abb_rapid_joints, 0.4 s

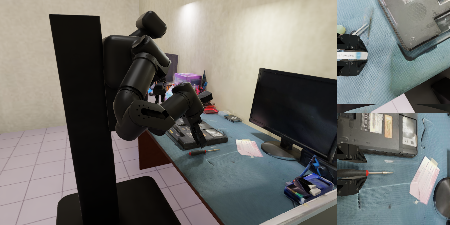R joints 45 -42 -20 -155 -105 55 -69, 227 -248 53, 41 4 -91, 0 -100 -5, 32. L joints 80 84 53 -146 -17 24 -71, 225 289 42, 1 -6 -100, -87 50 -4, 18. Camera -247 -1026 500, 36 88 -32, 93 -38 0
T_ROB_R: MoveAbsJ [44.7,-41.6,-19.6,-155.0,-104.8,55.0,-68.7], vmax, fine, tool0;
T_ROB_R: g_MoveTo 32.5;
T_ROB_L: MoveAbsJ [80.2,84.0,52.7,-146.2,-16.9,23.8,-70.5], vmax, fine, tool0;
T_ROB_L: g_MoveTo 17.6;

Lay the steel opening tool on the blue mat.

T_ROB_R: MoveAbsJ [42.5,-44.0,-30.1,-152.9,-124.4,51.5,-64.4], vmax, fine, tool0;
T_ROB_R: g_MoveTo 34.2;
T_ROB_L: MoveAbsJ [75.3,77.2,56.8,-145.5,-8.7,5.3,-63.7], vmax, fine, tool0;
T_ROB_L: g_MoveTo 0.0;
